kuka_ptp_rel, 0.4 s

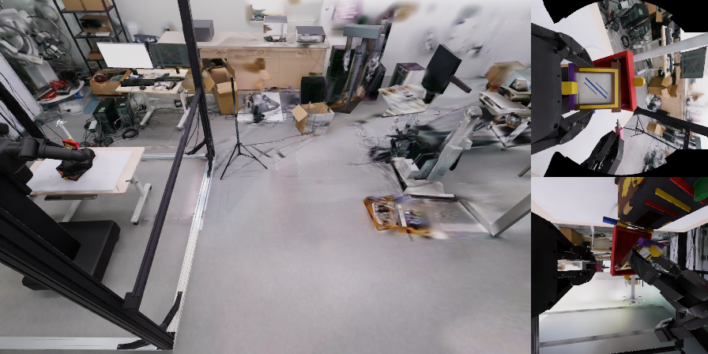R joints -32 -58 98 -125 17 62 -56, 403 -169 250, 97 23 3, -3 1 100, 20. L joints -25 35 -56 -121 67 41 45, 426 -29 204, 66 -42 -62, -50 -87 6, 98. Camera -1253 -1711 1713, 67 -1 -74, -2 -100 0

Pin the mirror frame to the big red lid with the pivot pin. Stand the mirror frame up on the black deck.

R: GRIP(0.0)
L: PTP_REL {A1 -0.11, A2 0.57, A3 0.28, A4 0.17, A5 0.01, A6 -0.11, A7 -0.70}
L: GRIP(56.1)
